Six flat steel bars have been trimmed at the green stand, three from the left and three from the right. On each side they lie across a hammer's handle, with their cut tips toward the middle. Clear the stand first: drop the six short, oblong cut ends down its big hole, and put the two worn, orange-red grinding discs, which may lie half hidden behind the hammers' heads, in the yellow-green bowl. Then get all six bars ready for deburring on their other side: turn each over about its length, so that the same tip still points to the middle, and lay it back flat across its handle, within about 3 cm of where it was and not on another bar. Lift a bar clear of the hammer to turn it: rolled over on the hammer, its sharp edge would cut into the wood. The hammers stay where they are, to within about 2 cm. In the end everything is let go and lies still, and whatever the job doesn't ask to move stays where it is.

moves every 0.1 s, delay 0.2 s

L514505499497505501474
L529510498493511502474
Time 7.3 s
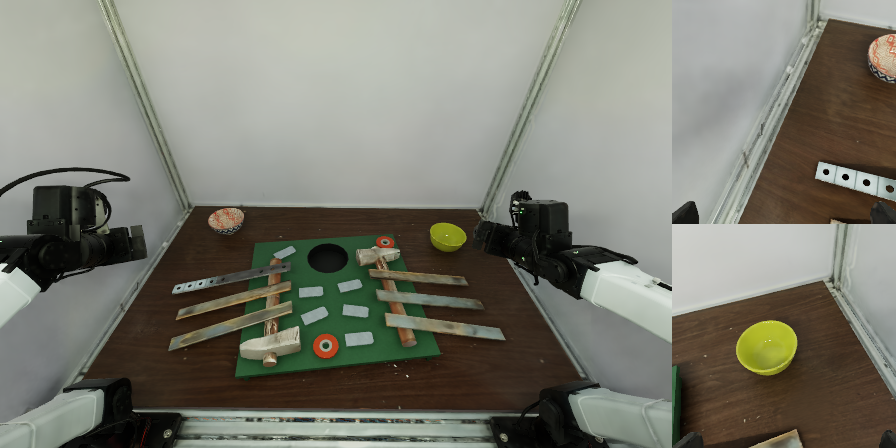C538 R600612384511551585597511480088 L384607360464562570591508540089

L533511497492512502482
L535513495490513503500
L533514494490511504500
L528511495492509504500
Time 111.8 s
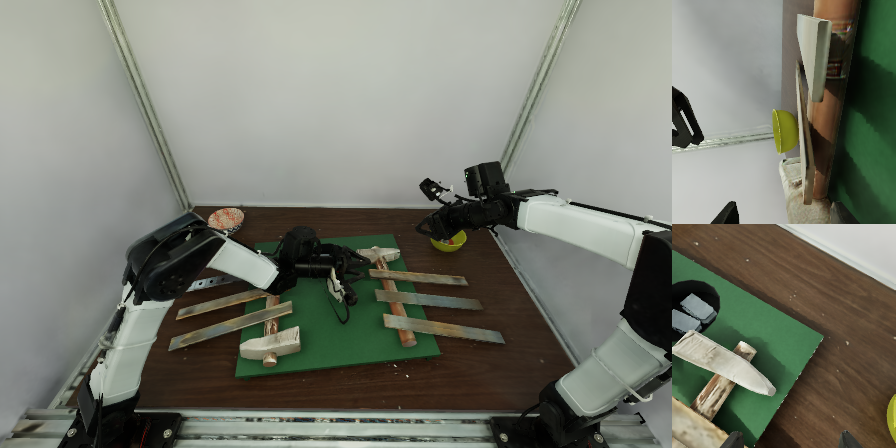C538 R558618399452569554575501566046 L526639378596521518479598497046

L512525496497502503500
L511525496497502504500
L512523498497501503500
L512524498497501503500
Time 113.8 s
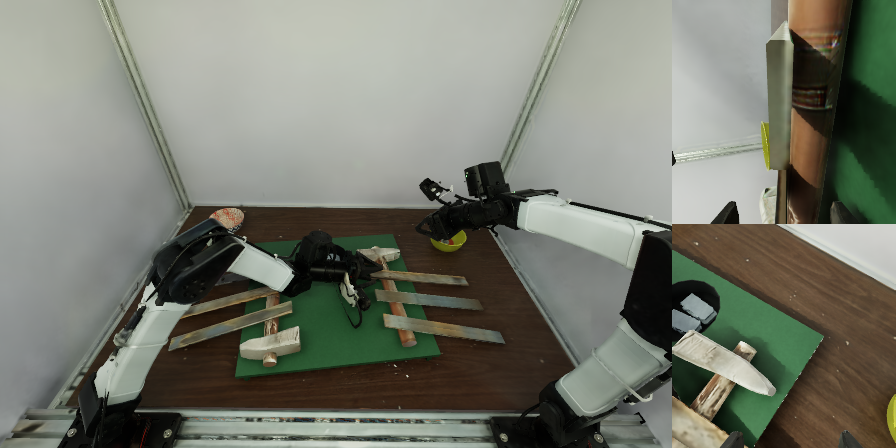C538 R558618399452569554575501566046 L534645378596524516477597495046

L500498501
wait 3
L500498500500500500460
L500498500500500500460
L500499500500500500469
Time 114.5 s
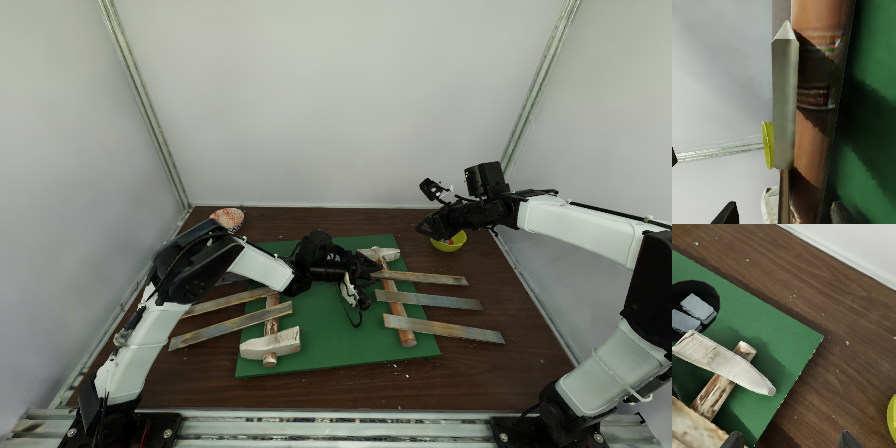C538 R558618399452569554575501566046 L534645378596523516477597495032

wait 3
L499483500
L499467500
L499454500
L499442500
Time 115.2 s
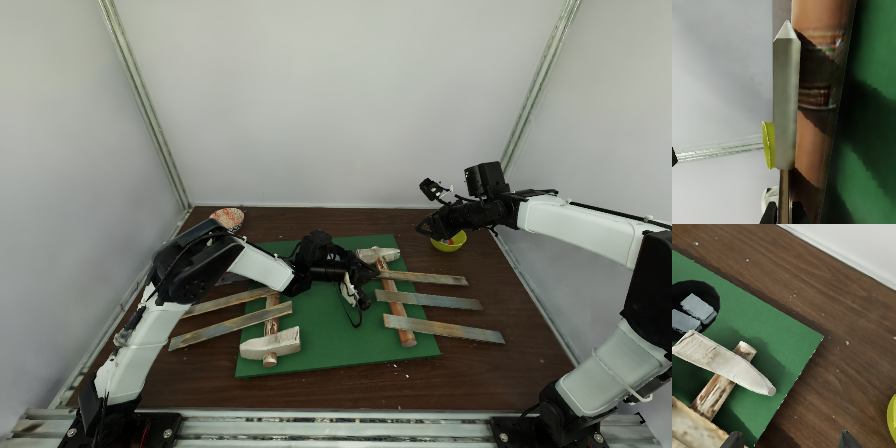C538 R558618399452569554575501566046 L534645378596524516476597495005

L499438500494499497496
L501435500488497493496
L502441501469491488496
L502446501452486484496
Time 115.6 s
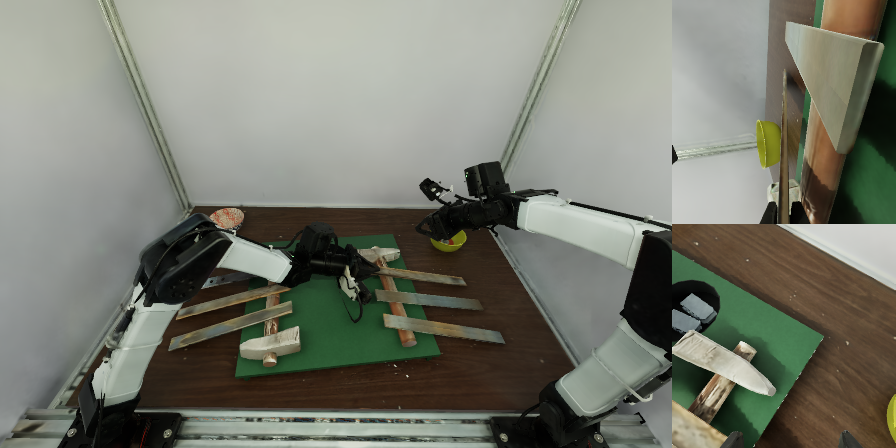C538 R558618399452569554575501566046 L533640378594531515471594484005

L503449501439482481496
L503451501431480480496
L503452501427479479496
L503454500425478479496
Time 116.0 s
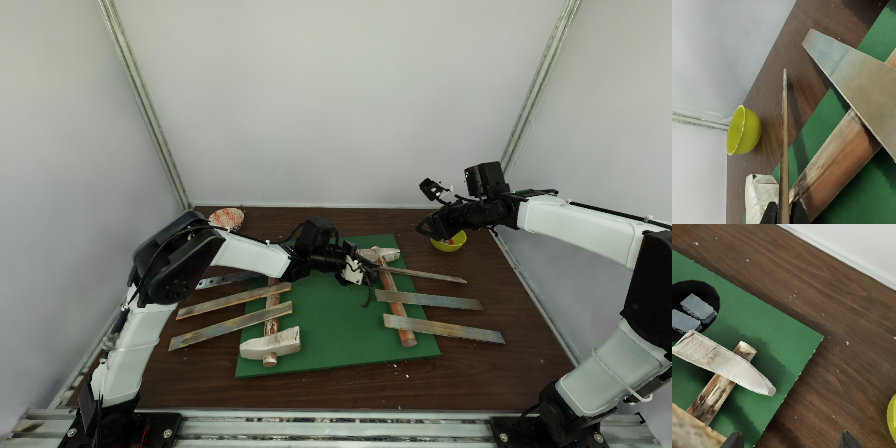C538 R558618399452569554575501566046 L533639379593533516485574434005

L503455500424478479496
L503455499423478479496
L503456499423479479496
L504456498423479478496
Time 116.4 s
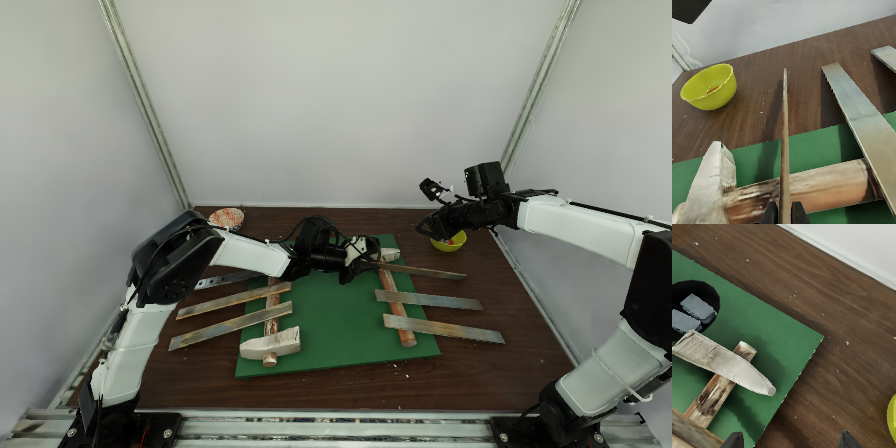C538 R558618399452569554575501566046 L532639380592534517515510402005

L504456498423479478496
L504456498423479478496
L504456498423479478496
L504456498424479478496
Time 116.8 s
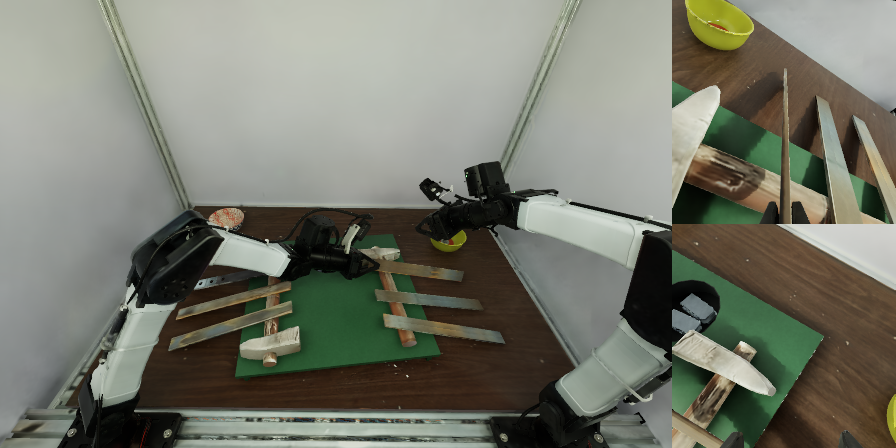C538 R558618399452569554575501566046 L532640379592536517537438431005

L504467497443485481496
L503479497462490483496
L503488497479495485496
L503495497488498487496
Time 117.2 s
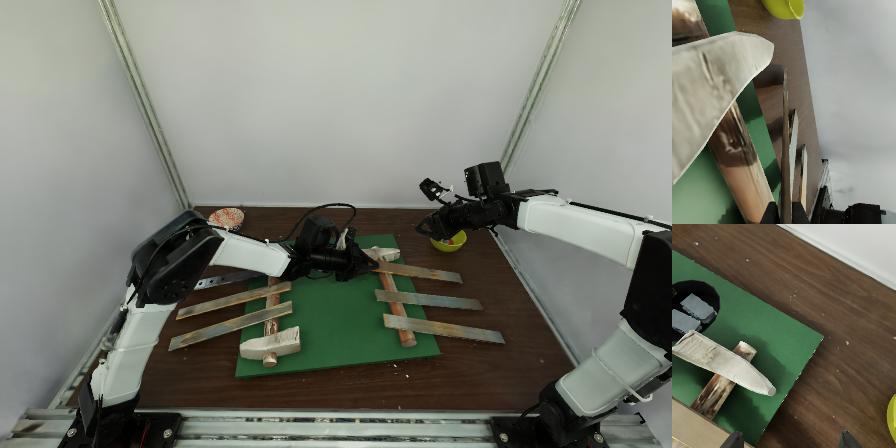C538 R558618399452569554575501566046 L532641378592537515538408494005

L503499498494500488496
L503497498499501489496
L502498498502502491496
L502500497504503493496
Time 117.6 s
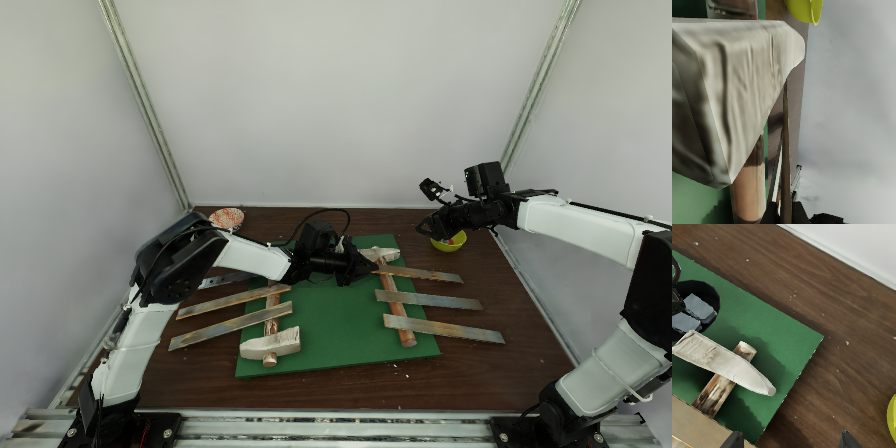C538 R558618399452569554575501566046 L532644378593534515533406509005

L502501497505503493496
L501503497505503494496
L500504497505503495496
L500505496504503496496
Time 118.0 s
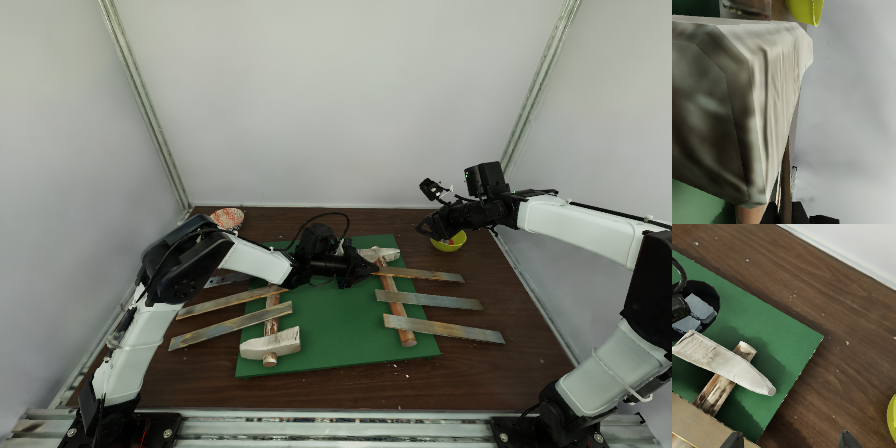C538 R558618399452569554575501566046 L532645378594532516530405510005

L500506496504503496496
L499506496504503496496
L499505496503503497496
L498504495503503497496
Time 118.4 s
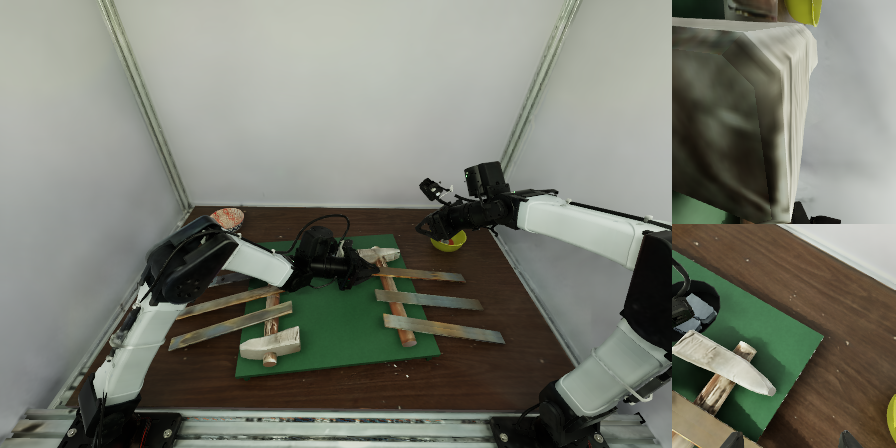C538 R558618399452569554575501566046 L533647378594530516529405508005

L498503495503503498496
L498503495503503498496
L498503495503503498496
L498503495502503498496
L498502495502503498496
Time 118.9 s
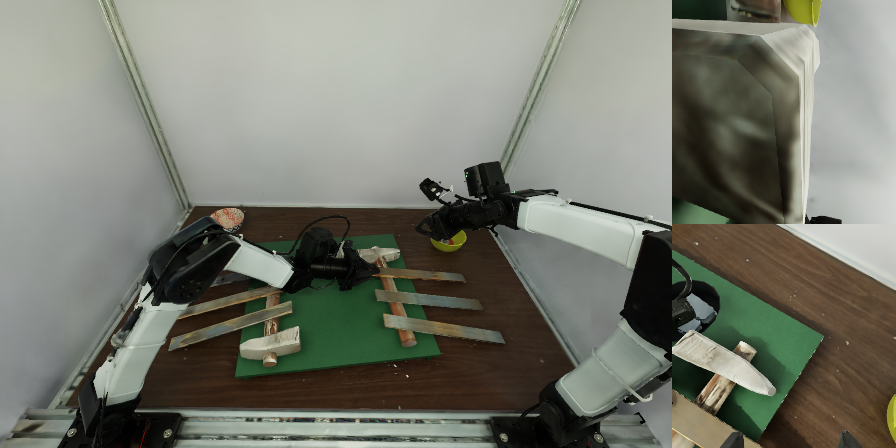C538 R558618399452569554575501566046 L533647378594529516528404508005

L499501496502503498496
L500500497501503499496
L500500497
L500500497
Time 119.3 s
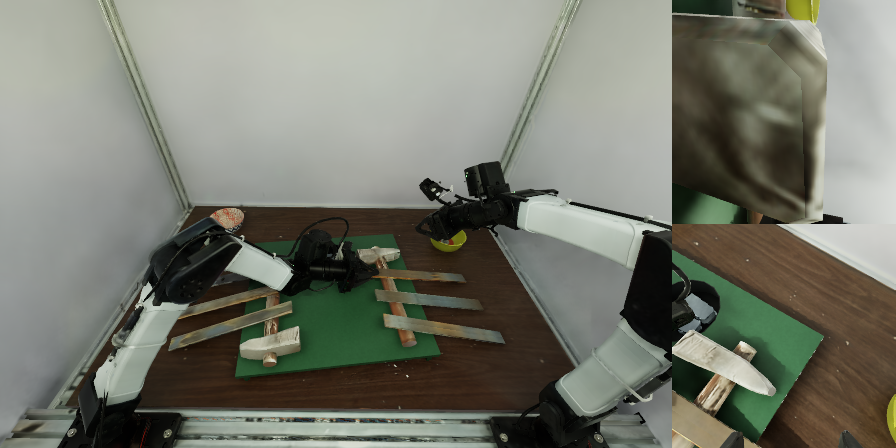C538 R558618399452569554575501566046 L533648378595527515527404507005

L500500498
hold
hold
hold
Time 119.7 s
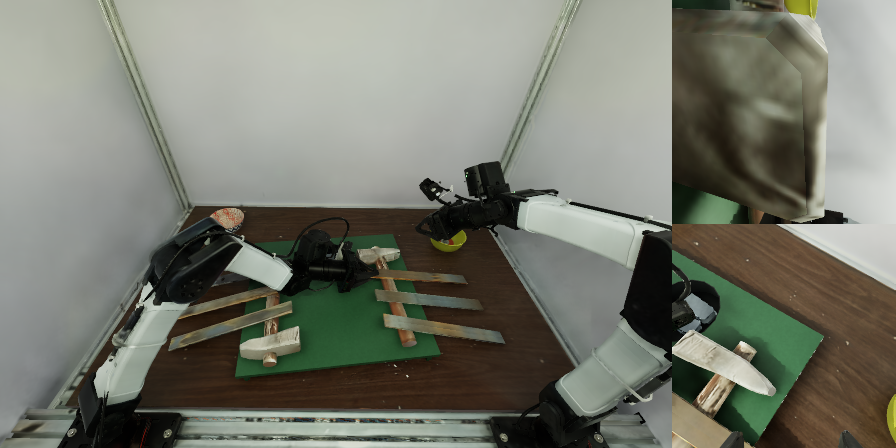C538 R558618399452569554575501566046 L533648378595527514527404506005

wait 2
L501499500500500500540
L501499500500499500540
L500501501500499500534
L499504503499497502505
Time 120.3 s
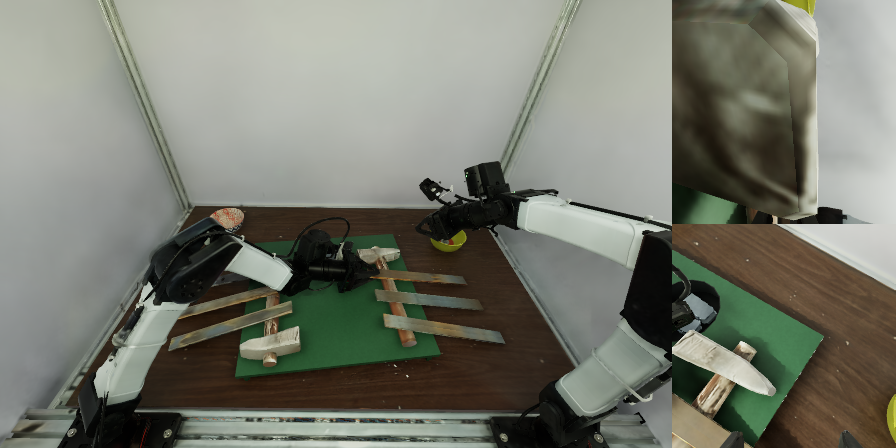C538 R558618399452569554575501566046 L533646377596525512525403504042

L499506503499497503500
L499506503498497503500
L499506502498497503500
L499506501498498502500
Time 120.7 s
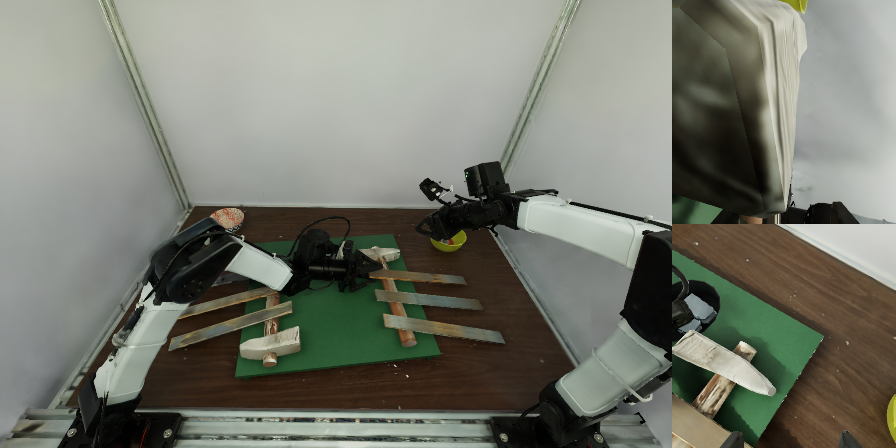C538 R558618399452569554575501566046 L533646377596524512524403504046

L491497500
L483487498
L474482496
L468471498
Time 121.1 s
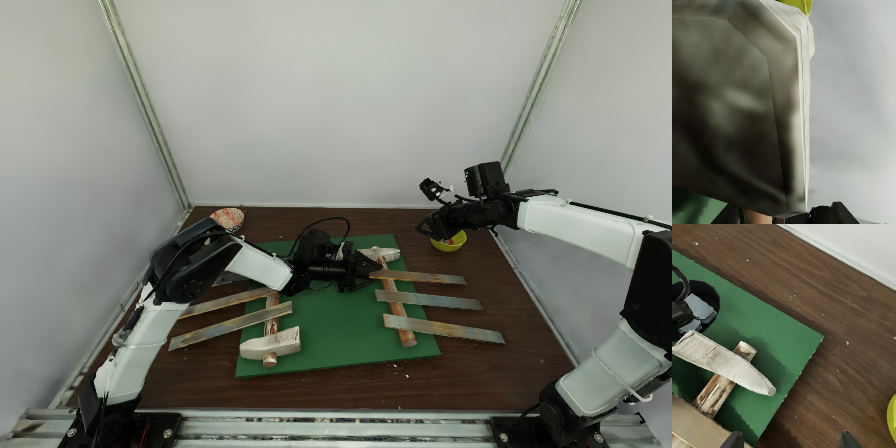C538 R558618399452569554575501566046 L532649376595527512527404506046

R487502494500495502500 L471450502504498497500
R475504488501490504500 L474440504504497496500
R464506482502486505500 L477437502504497497500
R470506484501487505500 L484452500503498498500
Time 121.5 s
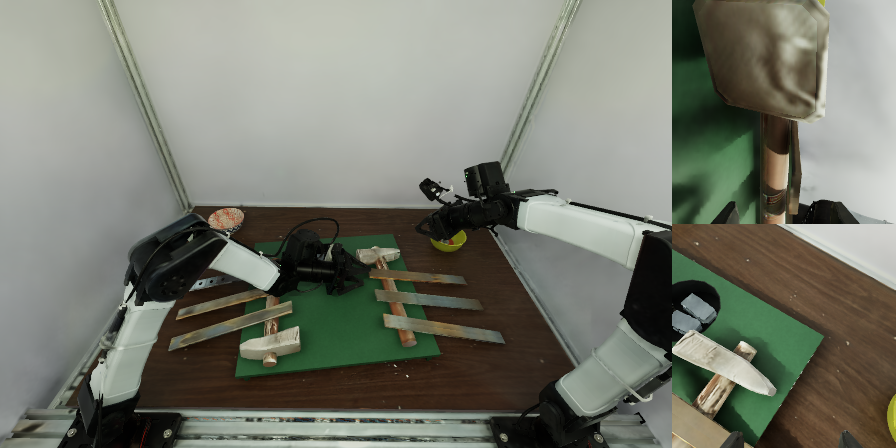C538 R556618398450568553574501568046 L523643376594529515528404509046

R470507483501487505500 L478462501501497499540
R468504484502486506500 L472469501500495500540
R462507480503484506500 L463469502499493501529
R468507483502486505500 L470469503500493500500
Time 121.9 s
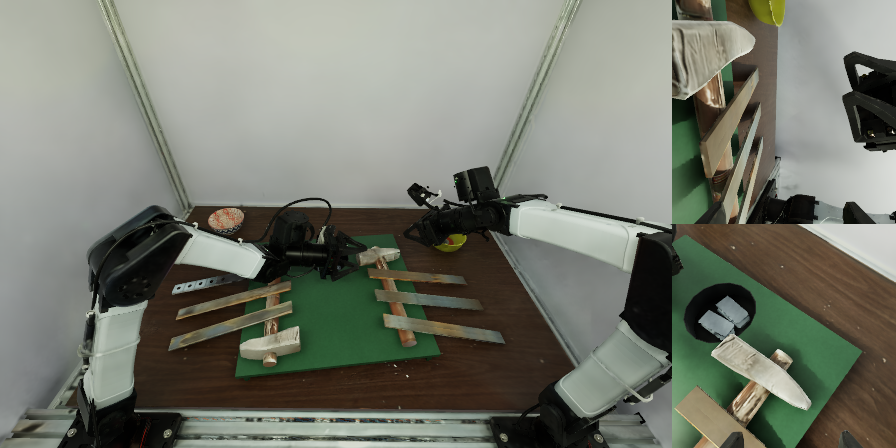C538 R547619393441565548565503576046 L519630375595527518526404507084

R469508483502486505500 L469463504501493499500
R468509484502486505500 L467466503501492499500
R463512480502484506500 L460470502499490500500
R469512483501486504500 L467475503499491500500
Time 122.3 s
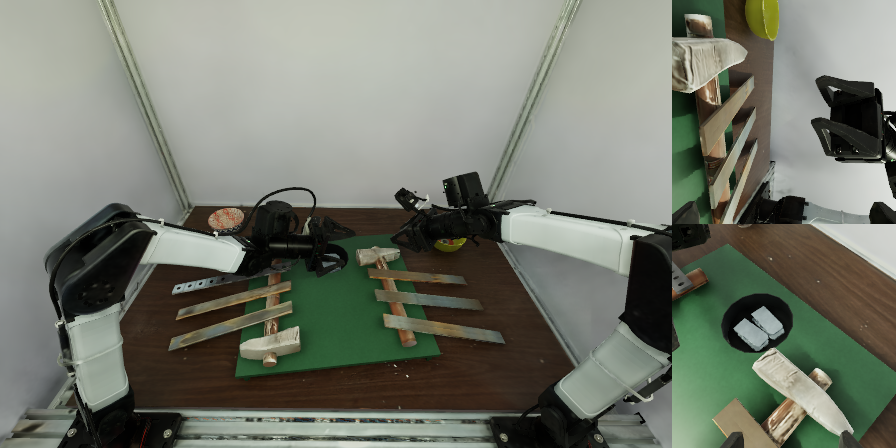C538 R537619388433561542555504583046 L511621375594527523526404508088

R469512483501486505500 L466472504500491499500
R469510483501486505500 L465474503499491499500
R463510479502483506500 L458475502498489500500
R470510481501486505500 L465478503498491500500
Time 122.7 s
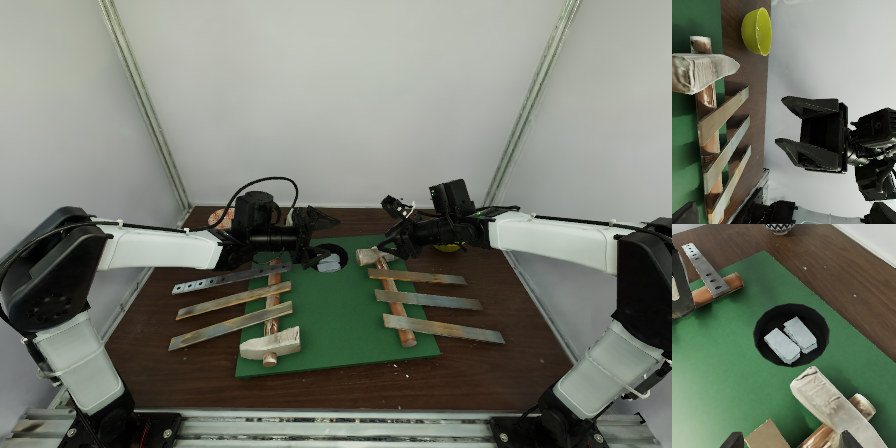C538 R528621384426558534545505589046 L503614376592526530525404508088

R470510481501486505500 L465476503499491499500
R469510481501486505500 L464479502498491500500
R463511479502483506500 L457481501497489500500
R470510482501486505500 L464483501498490500500
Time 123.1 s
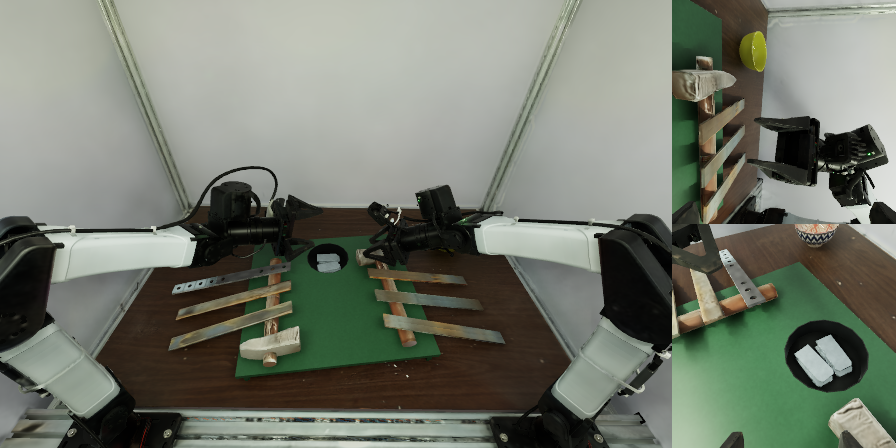C538 R518622379419554525532505595046 L492606377589526538524403510088

R470507483502486505500 L464481500498490500500
R468502484503485506500 L464483501498490500500
R462500481504483508500 L457484502497489500500
R467498485504486507500 L464486502497491500500
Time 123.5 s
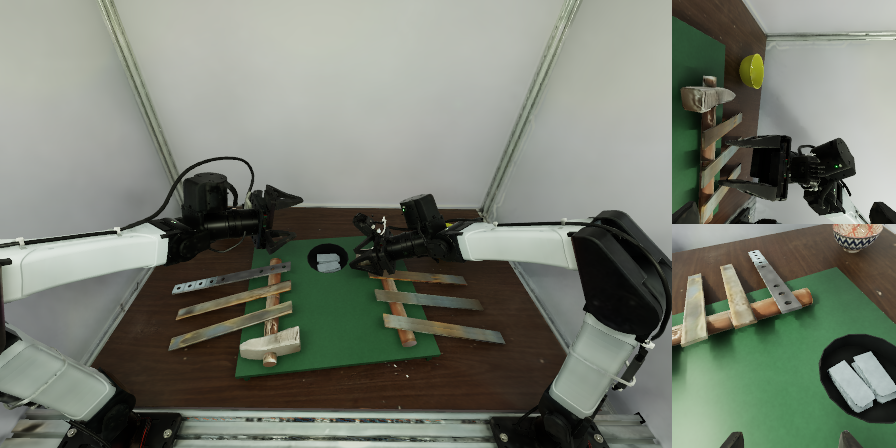C538 R510626373416552515521507597046 L483600377585525546523403512088

R467496485504486508500 L464485501498491500500
R466493486505485508500 L464486499497491500500
R461493485505484509500 L460484500497490500500
R467495486504486507500 L465483500498491499500
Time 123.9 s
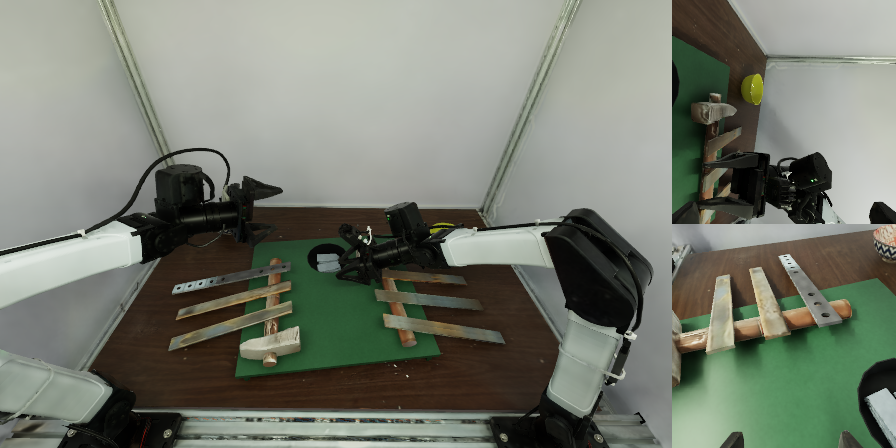C538 R499628367412548503507506600046 L471595378580527554522404515088

R472496486503487507500 L470483499499492499500
R477495489503489506500 L475485499499494499500
R478494491504490506500 L476485500499494499500
R480495491503490506500 L478482501500495499500
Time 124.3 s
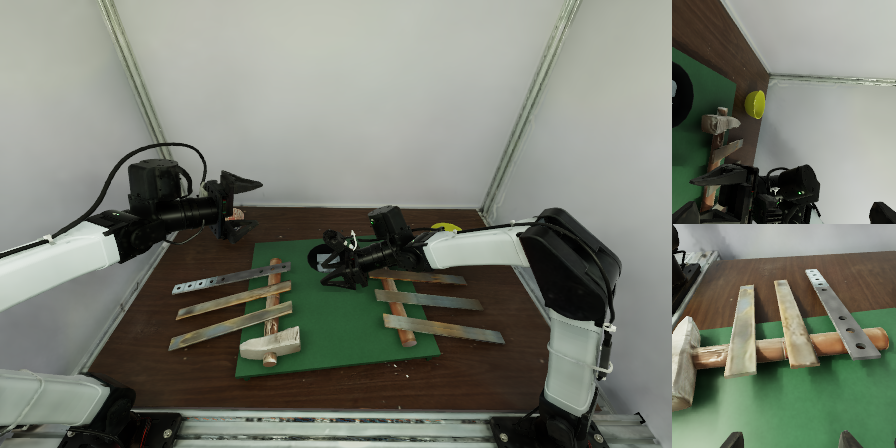C538 R491629363410544494496505600046 L461592378575528560521404518088

R483496491503491505500 L482481500501496498500
R485496493502492505500 L486479500502497498500
R487496494502493504500 L488479499503497498500
R487496494502494504500 L489478499503498498500
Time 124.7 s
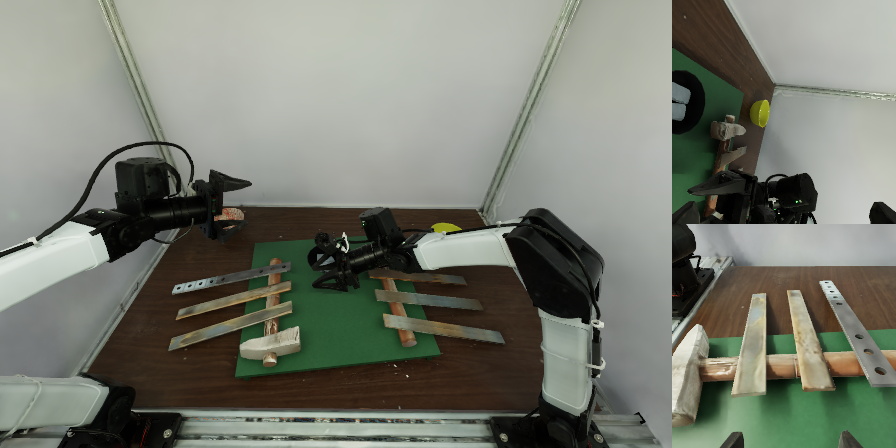C538 R486629361410541489489503599046 L455592379571530564521405522088

R488496494502494504500 L489478499503498498500
R488496494502494504500 L488477500503498498500
R490496495502495503500 L491479499503498498500
R492496497502496503500 L495480498504499498500
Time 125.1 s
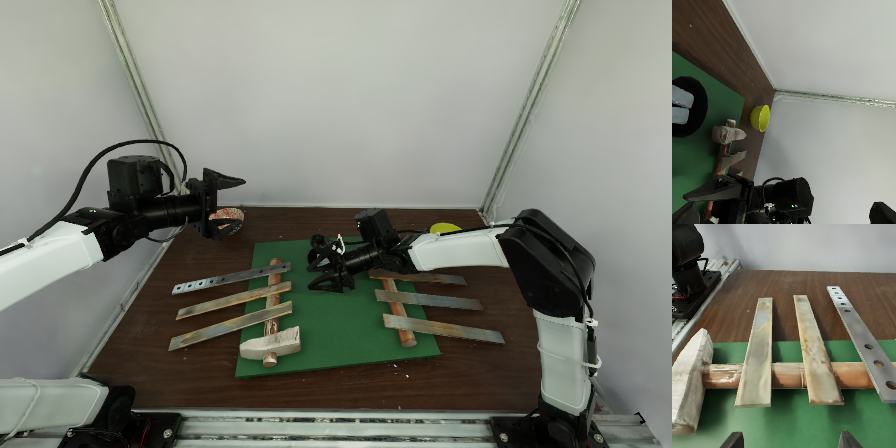C538 R484629359409540486486502599046 L452591379569531566520405523088

R495496498501496502500 L497482498504500498500
R496496498501497502500 L498482499504500498500
R496497499501497502500 L498483499503500498500
R497498498501497502500 L498483499503500498500
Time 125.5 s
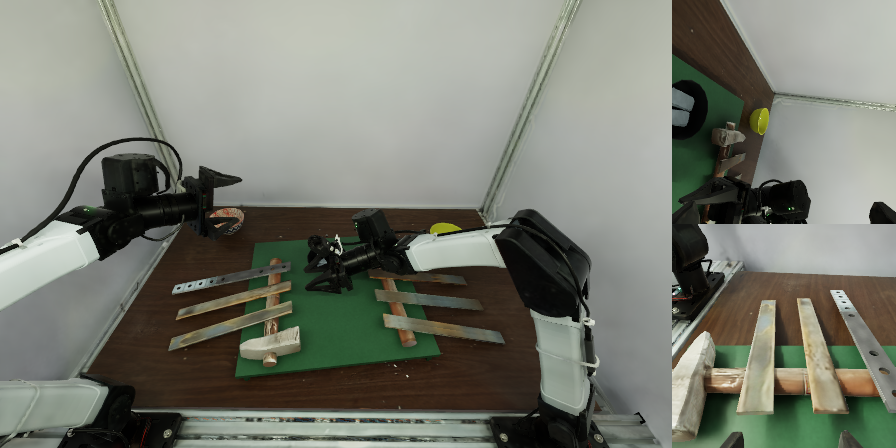C538 R483628359409539485484501599046 L451590379569530566520405523088

R497499499501497501500 L498484499503500498500
R498499499 L498489499503501498500
R498498499 L500495499
hold
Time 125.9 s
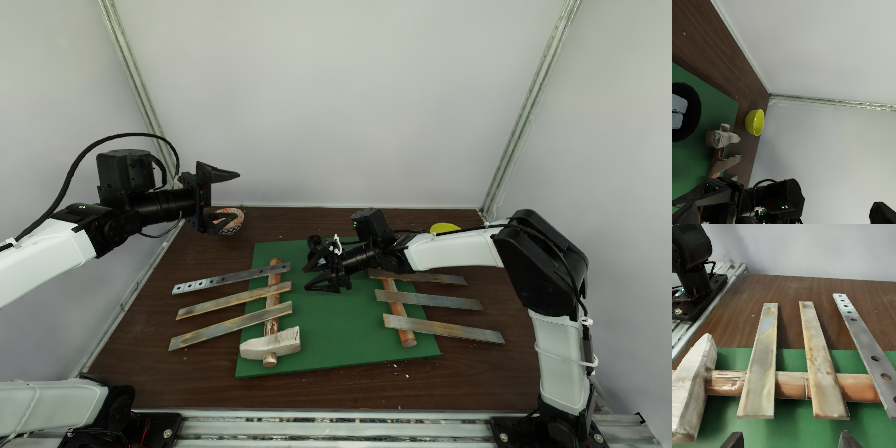C538 R482628359409538483482500598046 L451586379568528567519404520088

hold
hold
hold
hold
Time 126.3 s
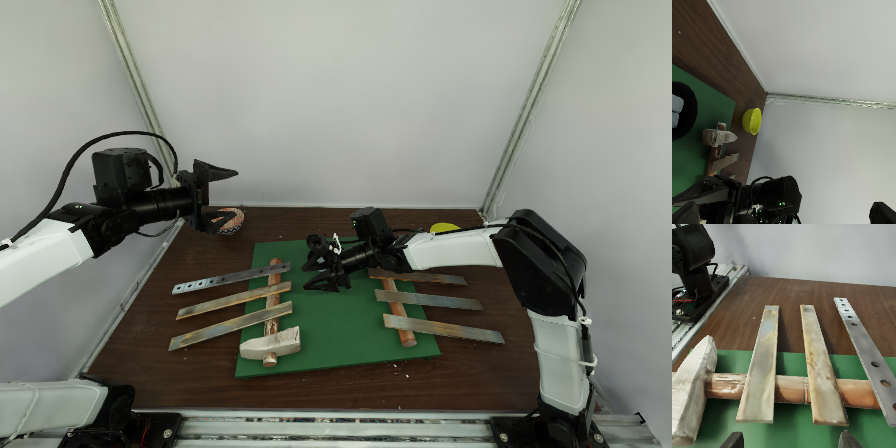C538 R482628359409538483481499598046 L451586379569527567518404520088

hold
hold
L500502501
L500502501
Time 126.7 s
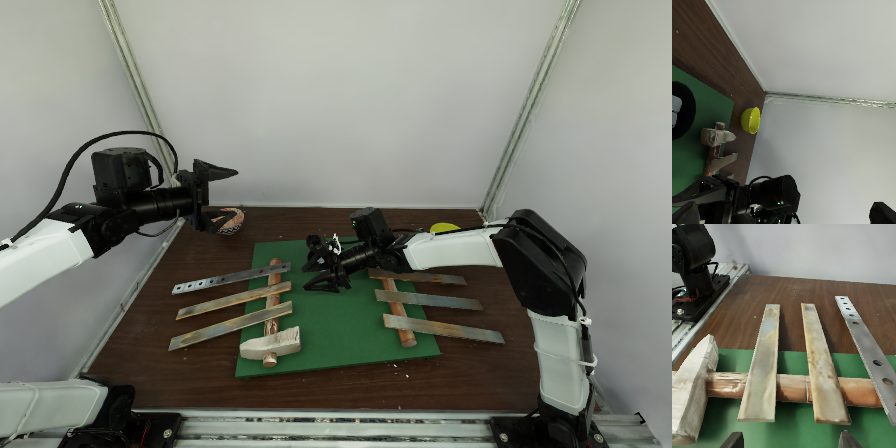C538 R482628358409538483481500598046 L451585379570526567518404519088

L500503501
L500503501
R500500501479508497500 L500503501
R500500501458516493500 L500503501
R500500501439522489500 L500503501
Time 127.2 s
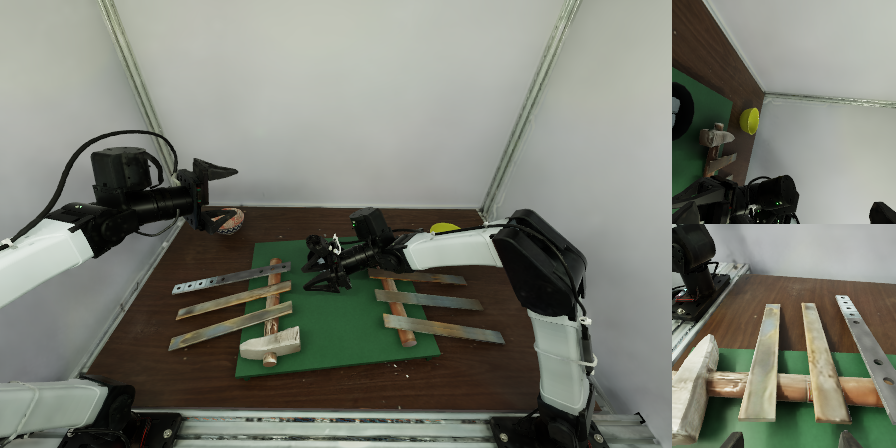C538 R482628358409538482482502598046 L451585379570526567518403519088

R500500501430526488500 L500503501
R500500501425528487500 L500503500
R500500501422529486500 L500502500
R501500501421529486500
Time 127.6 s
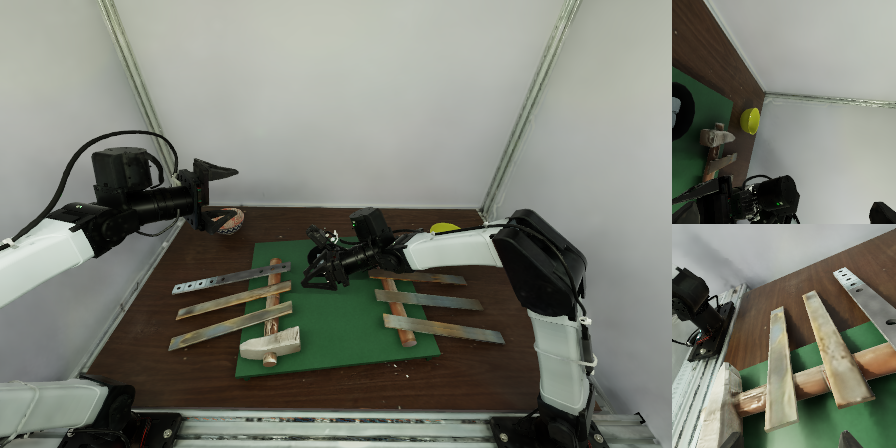C538 R482629360409537481505556583046 L451585379570526567518404519088

R501500500421529486500
R497513494441521492500
R493526487461513498500
R493528486479507501500
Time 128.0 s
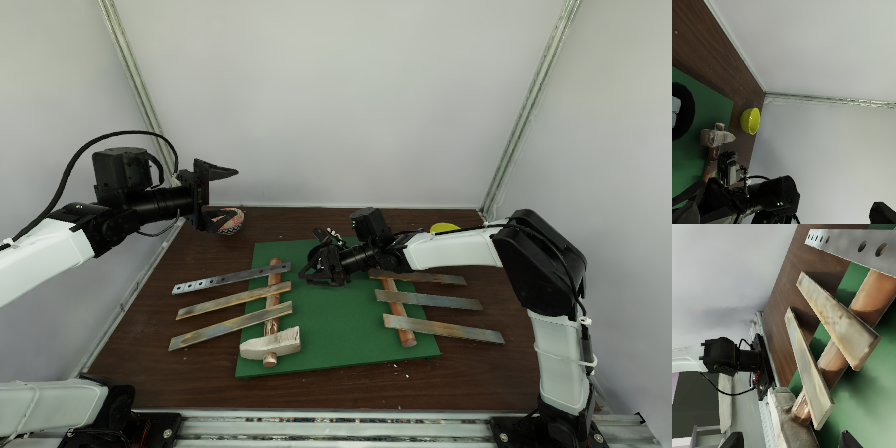C538 R482630361408535480530593524046 L451585379570526567518404519088

R493539483487503503500
R493535486493503505500
R494528489497503507500
R493519492499502505500
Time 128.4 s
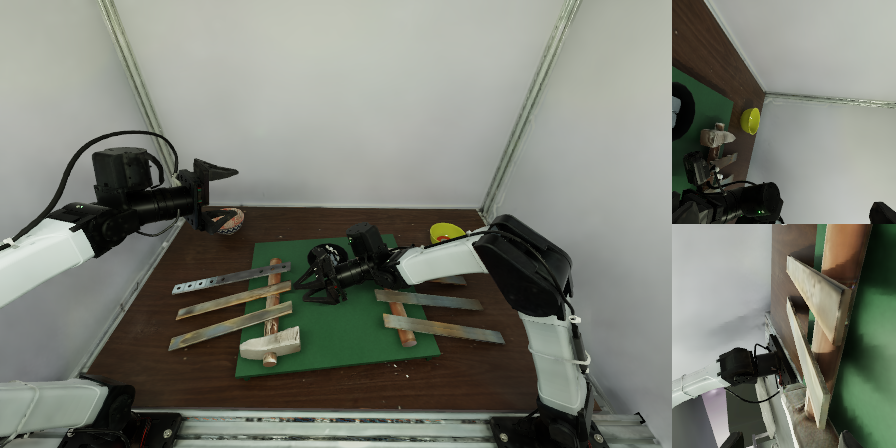C538 R479640355407530478530595506046 L451585379570526567518404519088

R491509497500503504500
R489503501501503503500
R487502502501504503500
R489502503501504502500
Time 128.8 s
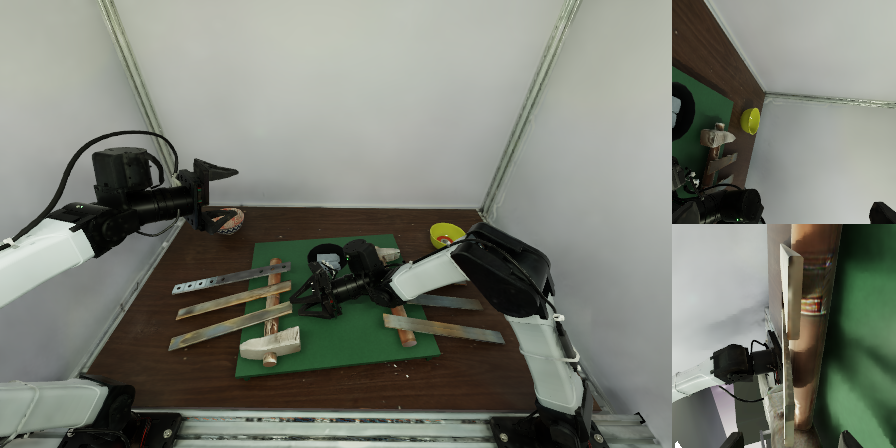C538 R476645351407527476527596504046 L451585379570526567518404519088

R489500504502504502500
R490497505502504502500
R489496507502504502500
R489498506502504502500
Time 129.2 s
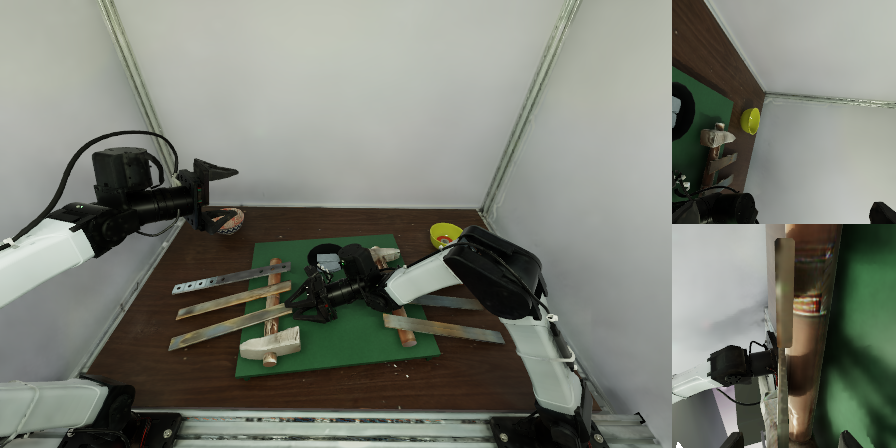C538 R473646350407527476527596504046 L451585379570526567518404519088

R489500505501503501500
R489501504501503501500
R492500505501503501500
R496500505500504501500
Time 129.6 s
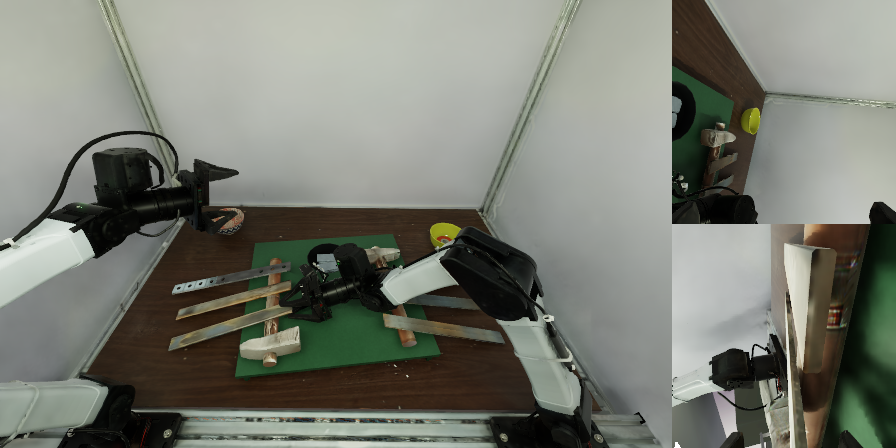C538 R470645350406526476526597505046 L451585379570526567518404519088

R499501505500504500500
R499501506500504500500
R499501506500503501500
R499501505500503501500
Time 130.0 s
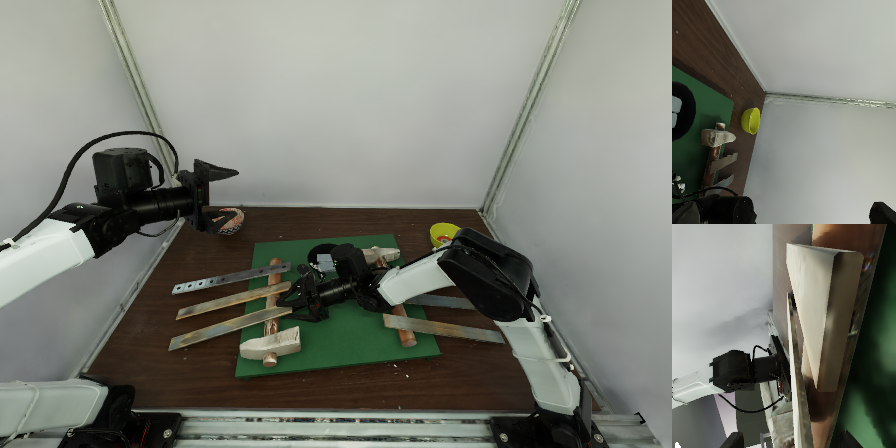C538 R469645350406526477525597505046 L451585379570527567518404519088

R500501504
R500500504
R500499502
hold
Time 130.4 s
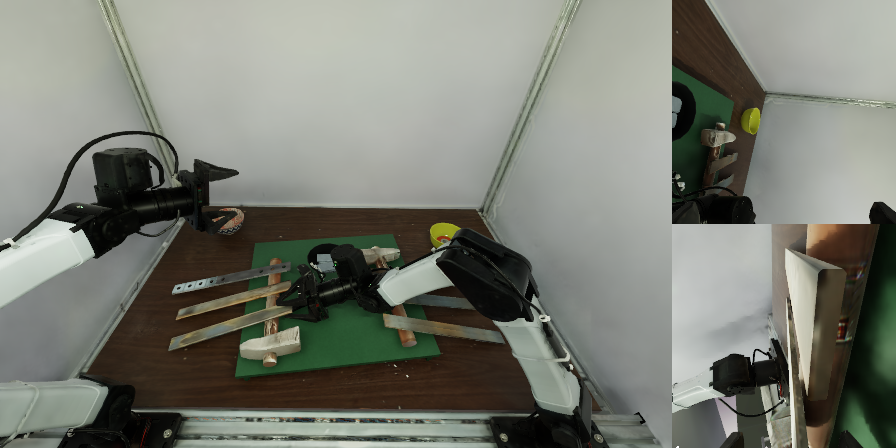C538 R469645351406525479525597504046 L451585379570527567518404519088

R501502500
R501502500
R502503499
R502503499
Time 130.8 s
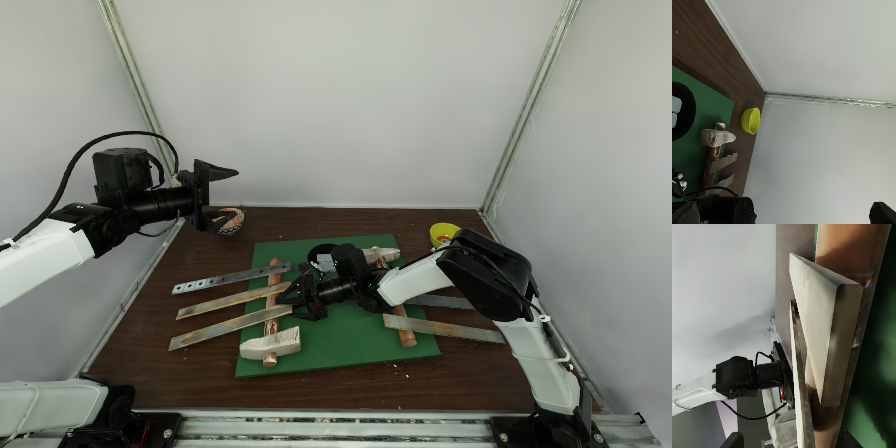C538 R468645352405525480524597504046 L451585379570527567518404519088

R502503499
R502503499
R502503499
R502503499500500499460
R502503499500500499460
R501502499500500499469
R500498500500500500495
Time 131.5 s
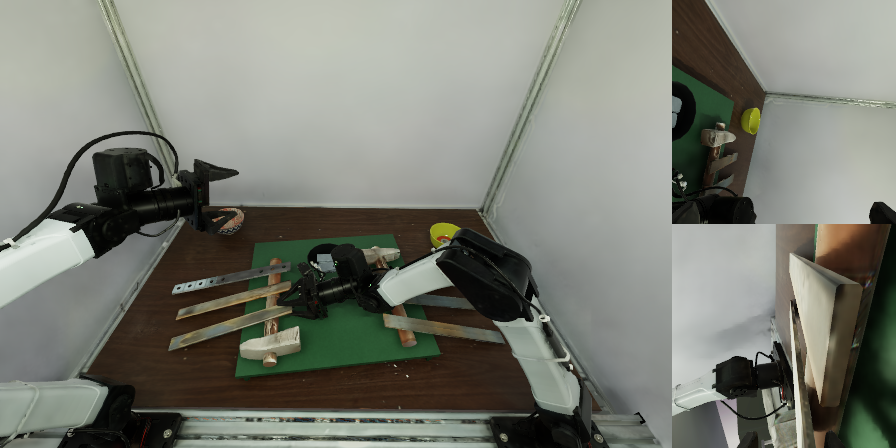C538 R469645352405525480525597504018 L451585379570527567518404519088

R499495501501500501495
R499495501501500501495
R499479500
R499464500
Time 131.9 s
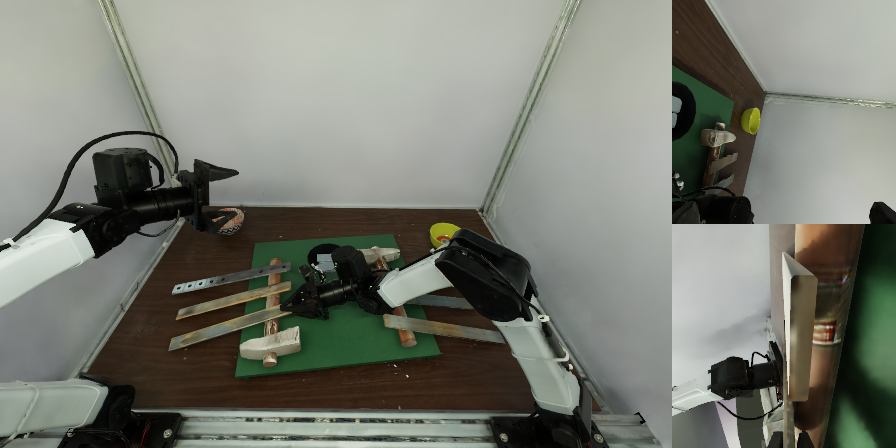C538 R469647351406526480526597503005 L451586379570527567518404519088

R499451500
R499439500
R498435501509497504495
R496432501518495507495
R495437502541488514495
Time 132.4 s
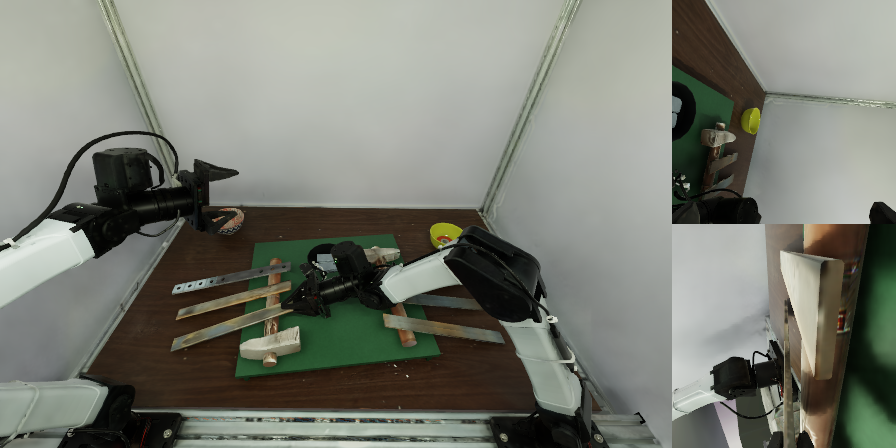C538 R470644351407530479530595500005 L451586379570527567518404519088

R495441502561482519495
R494444502577477524495
R494447502584475526495
R494449502588474526495
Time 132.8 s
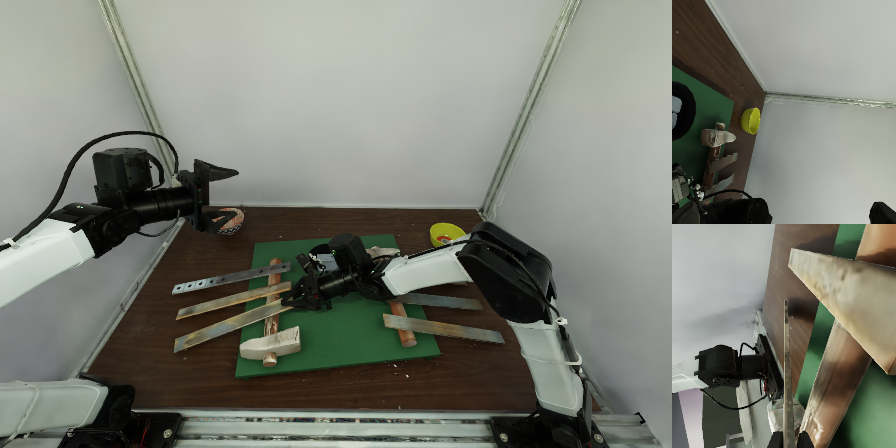C538 R470639351409534479525590537005 L451586379570527567518404519088

R494451503590474526495
R494452504591474526495
R494453505592474526495
R494454505592475526495
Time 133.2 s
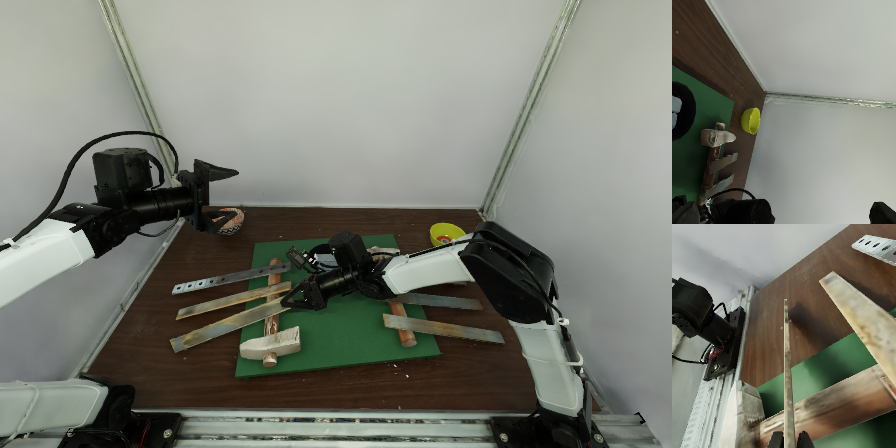C538 R470637349409535478499551586005 L451586379570527567518404519088

R494454506592475527495
R494454506592476527495
R494454507592476527495
R494454507592476527495
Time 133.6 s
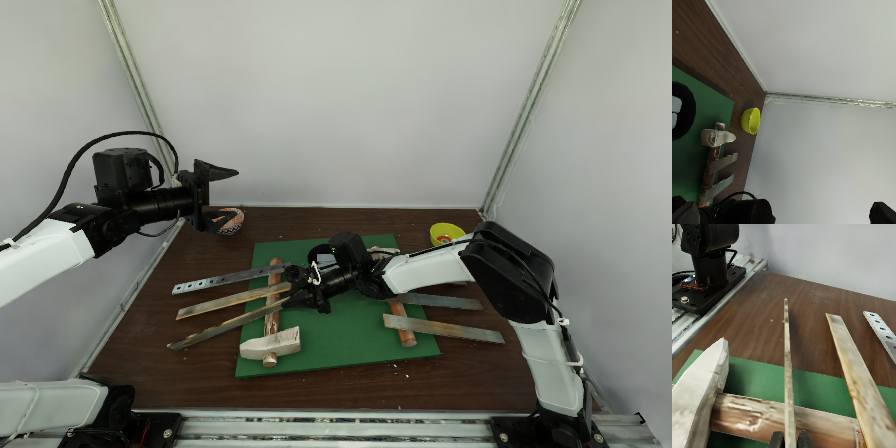C538 R470636347409536479470477593005 L451586379570527567518404519088

R494454507592476527495
R494466507573481523495
R494479507555487520495
R494478506535492517495
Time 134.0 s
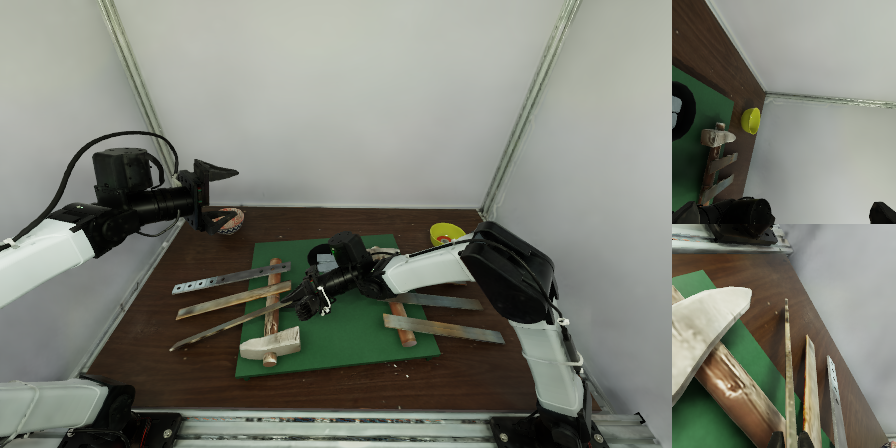C538 R471638346408537483460415533005 L451586379570527567518404519088

R494487505526494515495
R494493504520494513495
R494497504517495513495
R495496503513496511495
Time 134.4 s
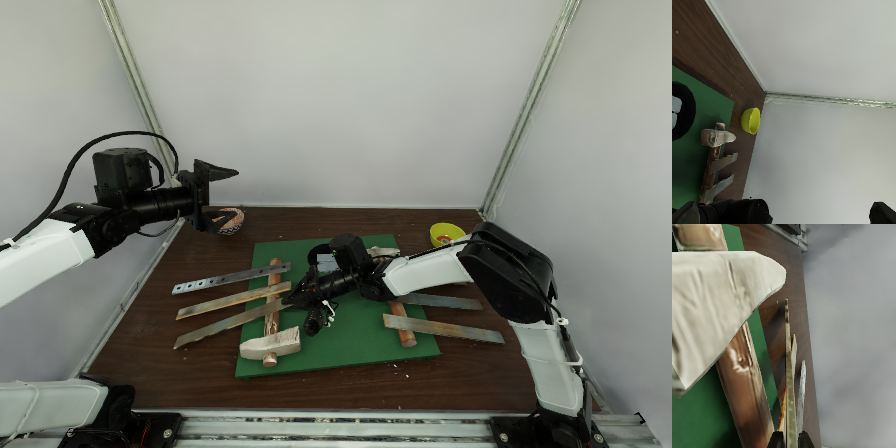C538 R471641347407535486464407508005 L451586379570527567518404519088

R496497502510497509495
R497498501507498507495
R497499501505498506495
R498500501503499505495
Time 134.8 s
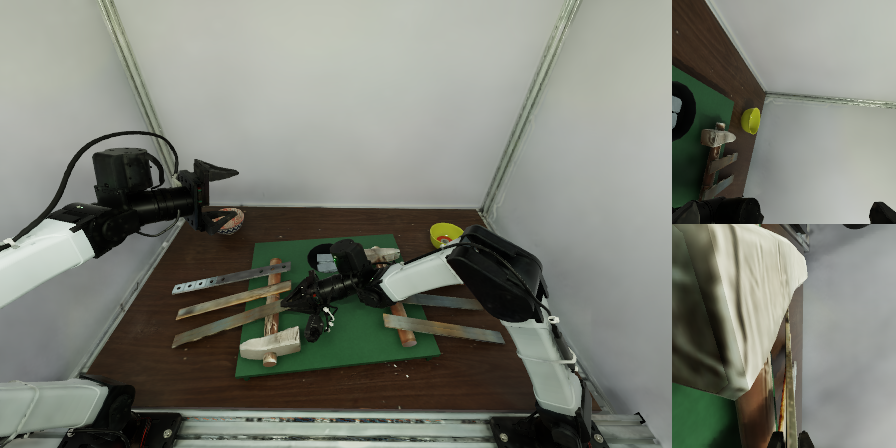C538 R470644347406532487468405499005 L451586379570527567518404519088

R498502501503499504495
R499503501502499504495
R499505501502499503495
R499505501
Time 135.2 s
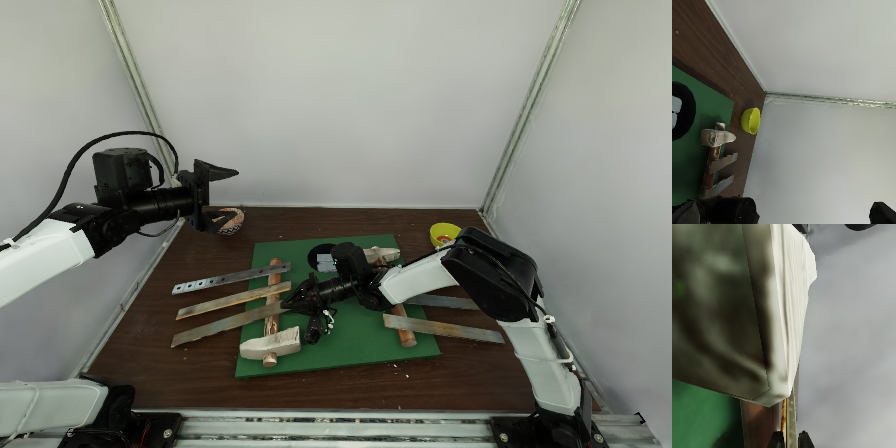C538 R470645347405530487470405497005 L451586379570527567518404519088

R500503500
hold
hold
hold
